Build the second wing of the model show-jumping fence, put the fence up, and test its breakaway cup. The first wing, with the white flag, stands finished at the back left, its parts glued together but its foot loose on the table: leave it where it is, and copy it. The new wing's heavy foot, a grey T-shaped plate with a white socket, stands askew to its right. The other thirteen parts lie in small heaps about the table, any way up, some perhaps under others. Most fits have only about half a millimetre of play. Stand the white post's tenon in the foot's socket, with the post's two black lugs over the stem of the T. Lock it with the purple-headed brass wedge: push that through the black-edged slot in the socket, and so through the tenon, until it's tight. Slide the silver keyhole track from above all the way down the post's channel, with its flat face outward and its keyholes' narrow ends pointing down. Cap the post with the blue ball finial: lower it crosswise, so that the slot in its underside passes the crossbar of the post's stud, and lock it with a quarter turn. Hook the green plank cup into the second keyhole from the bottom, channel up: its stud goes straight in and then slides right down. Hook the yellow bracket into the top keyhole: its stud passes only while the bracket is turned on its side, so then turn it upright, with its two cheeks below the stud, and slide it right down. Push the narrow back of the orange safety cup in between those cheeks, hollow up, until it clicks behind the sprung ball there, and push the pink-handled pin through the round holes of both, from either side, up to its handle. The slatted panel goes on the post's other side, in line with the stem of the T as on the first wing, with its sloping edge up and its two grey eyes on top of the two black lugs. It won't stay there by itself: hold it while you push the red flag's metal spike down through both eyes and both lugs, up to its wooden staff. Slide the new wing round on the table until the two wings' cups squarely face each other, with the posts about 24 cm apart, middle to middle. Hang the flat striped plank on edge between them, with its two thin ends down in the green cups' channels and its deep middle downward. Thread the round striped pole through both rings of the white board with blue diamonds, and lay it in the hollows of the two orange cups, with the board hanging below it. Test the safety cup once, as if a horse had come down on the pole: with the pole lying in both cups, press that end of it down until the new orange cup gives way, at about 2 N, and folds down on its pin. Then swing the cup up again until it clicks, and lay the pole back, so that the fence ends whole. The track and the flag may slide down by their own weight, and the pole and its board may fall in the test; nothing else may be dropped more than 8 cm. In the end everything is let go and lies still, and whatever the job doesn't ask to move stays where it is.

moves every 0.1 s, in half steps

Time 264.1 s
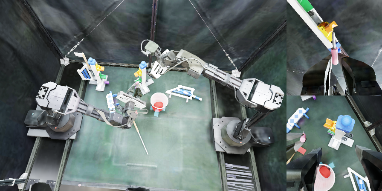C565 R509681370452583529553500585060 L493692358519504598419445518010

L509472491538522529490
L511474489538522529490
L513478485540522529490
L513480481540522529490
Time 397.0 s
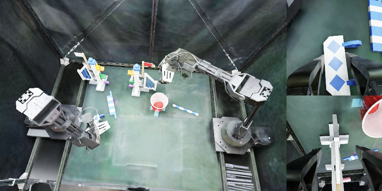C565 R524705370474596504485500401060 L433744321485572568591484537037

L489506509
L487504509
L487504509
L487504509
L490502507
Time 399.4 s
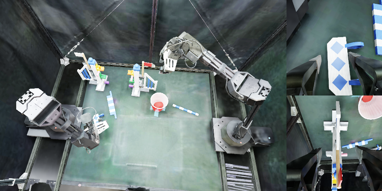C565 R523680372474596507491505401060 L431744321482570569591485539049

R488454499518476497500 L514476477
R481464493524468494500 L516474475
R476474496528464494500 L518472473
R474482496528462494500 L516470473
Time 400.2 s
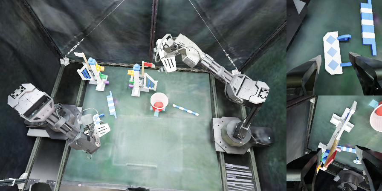C565 R518674372475594525532532411060 L436732315482573566593491535049

R476486496529464492500 L571462539472506504500
R477488492528466492500 L572466553472506500500
R483488491520474495500 L557474540480506497500
R485488491520476495500 L553474546484506495500
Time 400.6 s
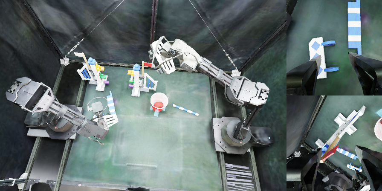C565 R515673372474591532549541423060 L445729323480581555595501533049

R483488493522474494500 L554474554485510493500
R483488493520476495500 L554474558485508491500
R481488489520474493500 L547490565489508491500
R481488491522472492500 L543504569491508491500
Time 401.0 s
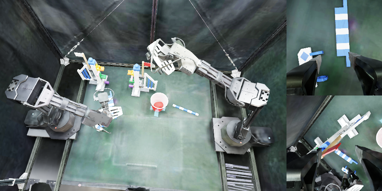C565 R512673371473588538561546436060 L451729333483585549596503527049

R481488489520474495500 L537506564493508492500
R481486489524472492500 L522524549496504494500
R479484489527468490500 L511544535
R475484486529464490500 L503534520
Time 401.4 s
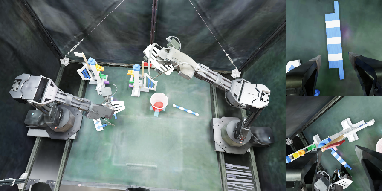C565 R509672371471585545574549454060 L453735340486587547597502525049

R473484486529464490500 L505512512
R471484484529462490500 L507496508
R473482484529464488500 L506494506
R473482482531464488500 L508494505
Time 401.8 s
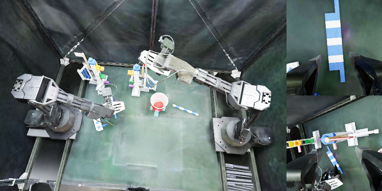C565 R505672369468580551585548479060 L453736340486587547597502525049

R473480480531464488500 L507494508
R472482478531464488500 L508494505
R470480478531464488500 L508494503
R470482478531464488500 L506496502
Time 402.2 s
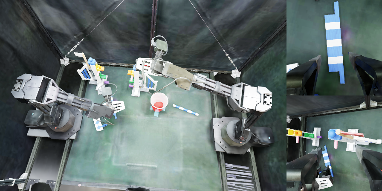C565 R501671367463574557591542505060 L453736341486587547597502525049

R472482478533464488500 L506496500
R472484474533464488500 L506496500
R470482470533464488500 L504498500
R470486470531466488500
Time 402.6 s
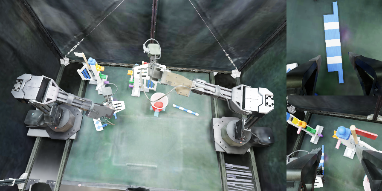C565 R496670364457567561590530530060 L454735341487587547597501525049

R468488468531466488500
R470490468533466488500
R467492464533466488500
R467502462533466488500
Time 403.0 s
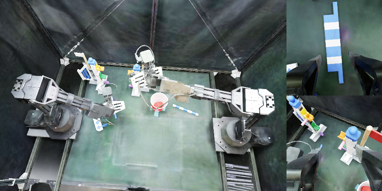C565 R491671360451560563585515551060 L454735341487587547597501525049

R467512460533466488500
R476534468526472492500
R482548473518480495500
R488550479512486497500
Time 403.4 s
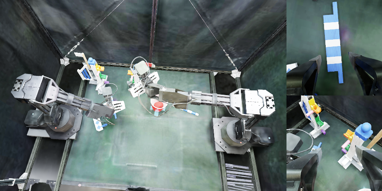C565 R488679356446555564577503564060 L454735341487587547597501525049

R491544483508488497500
R491528481506490498500
R493524484504494500500
R493528484
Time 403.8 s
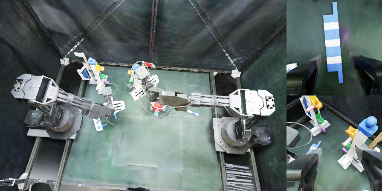C565 R488683355444553563575501566060 L454735341487587547597501525049

R493528484502494500500
R493528484500494498500
R493526484
R495526486
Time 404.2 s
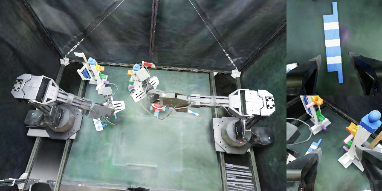C565 R488686354443553563574501567060 L454735341487587547597501525049

R493526486
R493526488
R493520486
R493514486
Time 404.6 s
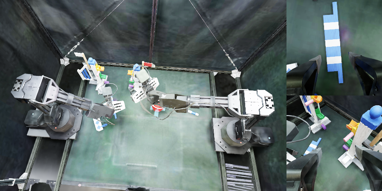C565 R488689354443553563574501567060 L454735341487587547597501525049

R493510488
R491510489
R491510487
R493510490
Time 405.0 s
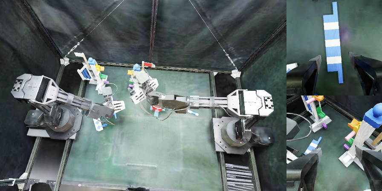C565 R488690353443554562574500568060 L454735341487587547597501525050

R498504494
hold
hold
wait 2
L496514506
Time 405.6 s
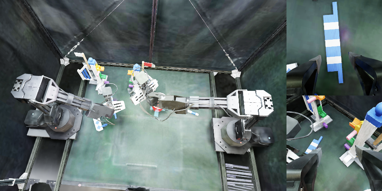C565 R487690353443554562573500568060 L454735341487587547597501525050

L493528515
L486546527
L482558533502500502500
L482552527
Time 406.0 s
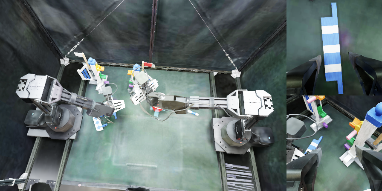C565 R488690353443554562573500568060 L453742345489587548597499525050

L487540519
L487528511
L488520507
L488516503
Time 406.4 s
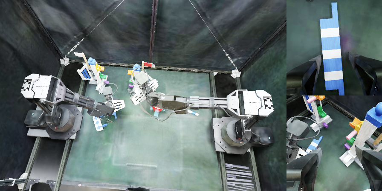C565 R488690353443554562573500568060 L453745347489587548597498524050

L490514503
L490512501
L490510501
L490508501
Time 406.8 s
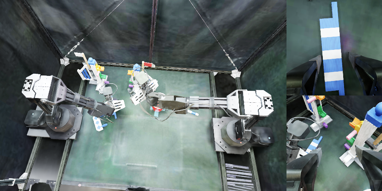C565 R488690353443554562573500568060 L453746347489587548597499524050

L488508501
L490508501
L492506503500500502493
L494504500500500502493
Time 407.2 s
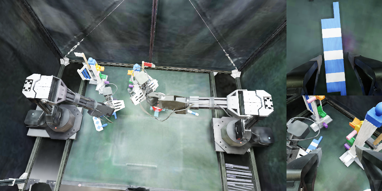C565 R488690353443554562573500568060 L452746347488587548597500524046

L494504500
L498504500
L496504500
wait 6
L500502500498500500460
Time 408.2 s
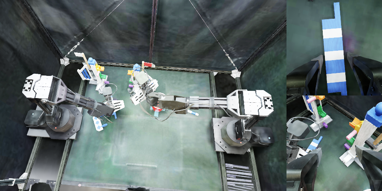C565 R488690353443554562573500568060 L452746347488587548597500524038

L500502498498500500460
L500498500498500500467
L500498498500500500467
L500498500500500500467
L502490498
L502484498
L502468496
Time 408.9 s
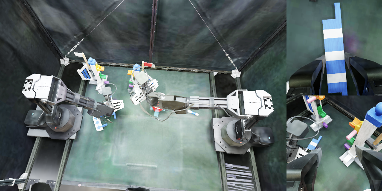C565 R488690353443554562573500568060 L450746347486586548597502525033

L508452495
L510444493
L515442491500502494490
L517458491500502494490
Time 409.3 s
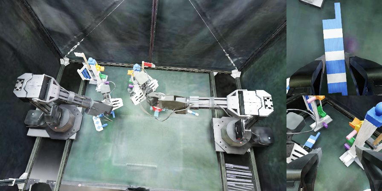C565 R488690353443554562573500568060 L450739347485586548597502526033

L516474493
L518484493498504496490
L516486493500506496490
L518486495500504494490
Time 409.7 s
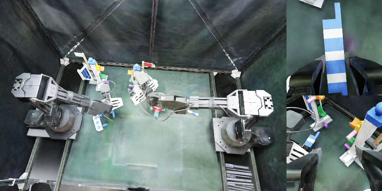C565 R488690353443554562573500568060 L450737347485587548597502526033

L518486495500504494490
L512490495
L508494497
L506496498
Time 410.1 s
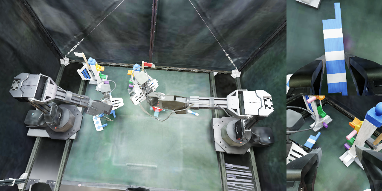C565 R488690353443554562573500568060 L452736346488587548597500524033

hold
hold
hold
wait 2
L500474502502498500490
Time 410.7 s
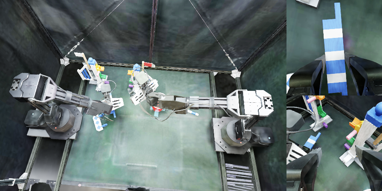C565 R488690353443554562573500568060 L452735346488587548597500524033

L498448504504494500490
L497448510512482499490
L493462517518470499490
L493476521524464496490
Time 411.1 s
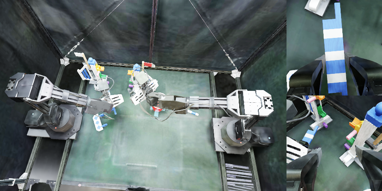C565 R488690353443554562573500568060 L451727348483584552593496536033

L492488523526464496490
L494494523528466496490
L493496521530468496490
L495496520532468494490
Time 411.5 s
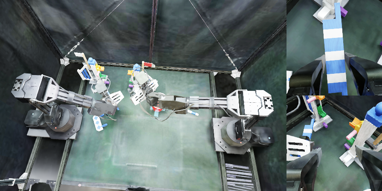C565 R488690353443554562573500568060 L450725351475575561583484554033

L495498520532470494490
L497496520531472492490
L499496520533474492490
L499496518533474490490
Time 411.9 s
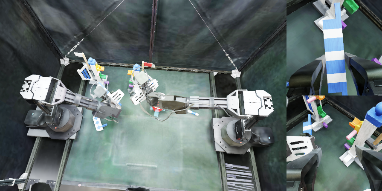C565 R488690353443554562573500568060 L450724354468565569570467563033

L501494518535476489490
L501494516535478487490
L503494516535480487490
L505494516537482485490
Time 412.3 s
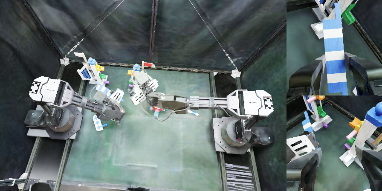C565 R488690353443554562573500568060 L451722357463553577557447563033

L505494514537482485490
L507494514537484483490
L507494514537486483490
L507492514537488483490
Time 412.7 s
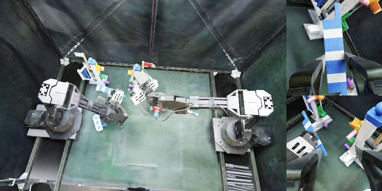C565 R488690353443554562573500568060 L453721359461539583542428554033

L509492511537490481490
L511492509537492481490
L511492509539492481490
L511492509539494479490
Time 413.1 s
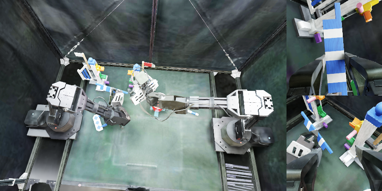C565 R488690353443554562573500568060 L455719361461526588528412538033

L513492509537496479490
L515492511537498479490
L515492509536500477490
L515492513536502477490
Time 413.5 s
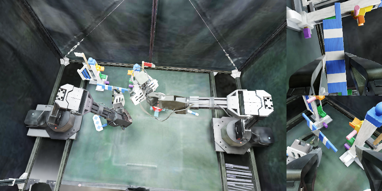C565 R488690353443554562573500568060 L458718363462512592512402518034

L515494513536502477490
L515500537529502482490
L512504555521502488490
L504506560514500493490
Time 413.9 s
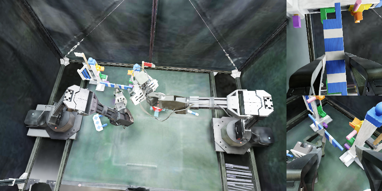C565 R488690353443554562573500568060 L461718368465501594501400502034

L500508556506498498490
L499508546
L497508542
L495506536
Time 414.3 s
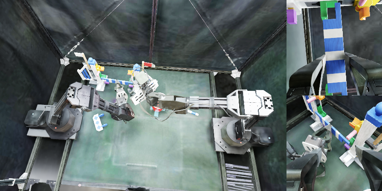C565 R488690353443554562573500568060 L462718375465501594499400500033

L496506530
L496506522
L493506521
L494506523
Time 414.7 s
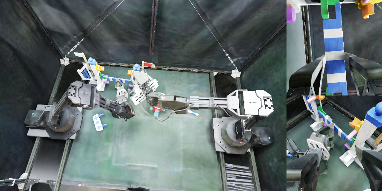C565 R488690353443554562573500568060 L463719378466501594499400500033

L494504525
L494504525
L495502516
L495504510
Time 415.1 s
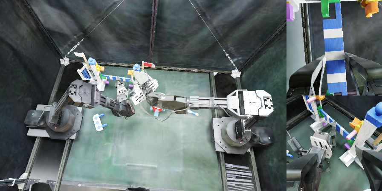C565 R488690353443554562573500568060 L463719380465501594499400500033

L495504508
L492502507
L492502507
L492504507
L492504505
L494504504
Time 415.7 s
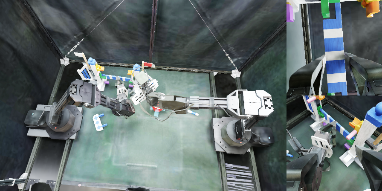C565 R488690353443554562573500568060 L462720381465500594499400500033

hold
hold
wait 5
L500502500
L500508500
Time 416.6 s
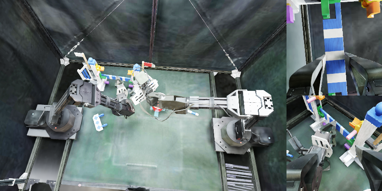C565 R488690353443554562573500568060 L462720381465500594500400500033

L500512502
L500512502
L502512500
L504512500
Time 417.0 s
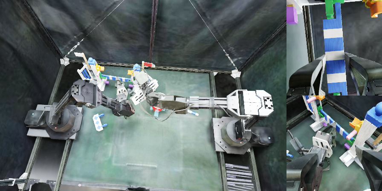C565 R488690353443554562573500568060 L462722381465500594502400501033

L502512500
L504508500
L504504500
L504500500
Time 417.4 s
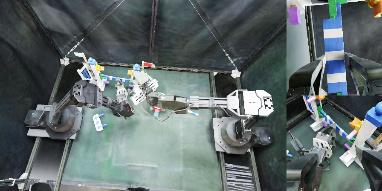C565 R488690353443554562573500568060 L461724381465500594502400501033

L504500500
L504500500
L504500500
hold
hold
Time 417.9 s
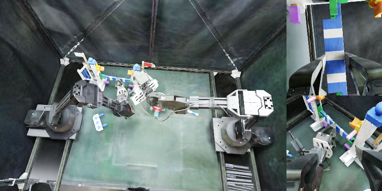C565 R488690353443554562573500568060 L462724381465500594501400500033

hold
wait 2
R513478489500498498500 L500498500502500500514
R529462478 L502500500502500498514
R557472478495496492470 L504498496502500500512
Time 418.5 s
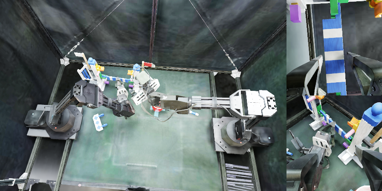C565 R490688351443555561573499569055 L462724381465500594500400500045

R575492479491492487470 L503498492
R583510488489492483481 L503500490
R558510498489496489500 L503502492
R561518506489498489500 L507500485
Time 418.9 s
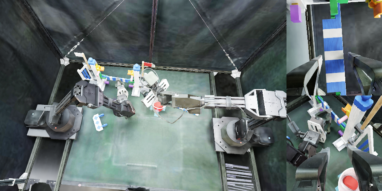C565 R502688347445563555568496573031 L462724381464500593499400499046

R568524503489494489500 L508500477
R580534500489494485500 L510500475
R556522504491498491500 L509500479
R558528502489498491500 L509500481
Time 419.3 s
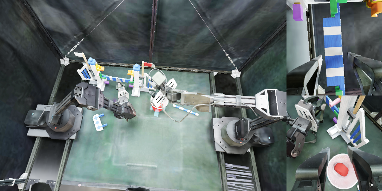C565 R512692346448570549565495576031 L463724378464499593499400499046

R568532499489494489500 L509500479
R578534498489494487500 L508500475
R556528502491498491500 L509498479
R556530498491498491500 L510492467494502504500
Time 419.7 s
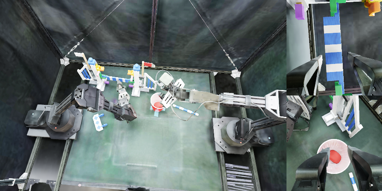C565 R523696345451575543561494579031 L464724375464500593500400499046

R564536493489496487500 L509486455491502509500
R578540494489496485500 L514478441489504509500
R556534498489500489500 L511476455492504503500
R558534494489498489500 L505480458488504507507
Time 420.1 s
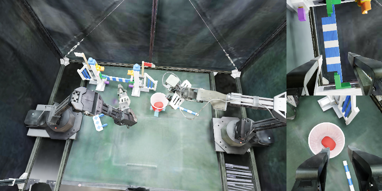C565 R533701344454581538557494582031 L466722367465503594505400505047

R568540491489496487500 L499486456483504511507
R580544490489496485500 L496486446479506514500
R556532494491500489500 L497490456485506509500
R556534494489500489500 L493492458483506511500
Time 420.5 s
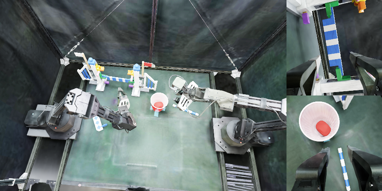C565 R544705342459585533553493584031 L466721360467510594512402515052

R566538491489496487500 L487494459481506515500
R582544492489496485500 L485494453479508518500
R560534494489500489500 L489494463485508511500
R560534492489500487500 L489494463485508511500
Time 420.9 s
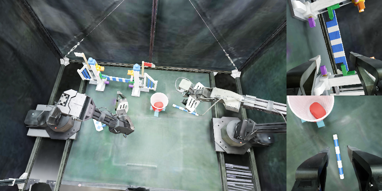C565 R555709340463589528549493587031 L464721354469517594521405524052

R567538487489498485500 L485496459481508515500
R581542486487498483500 L483496453479510518500
R557532490489500489500 L487496463485508511500
R557534486487498489500 L486496467485508511500
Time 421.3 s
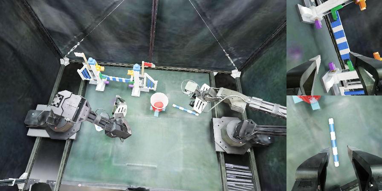C565 R566713338468592523546493589031 L462721347471523593530410532052

R565542477485496487500 L481498463481510515500
R579546476483496483500 L479498457479512518500
R557536482487498489500 L486498467485508513500
R545548481487498491500 L482500467485508513500
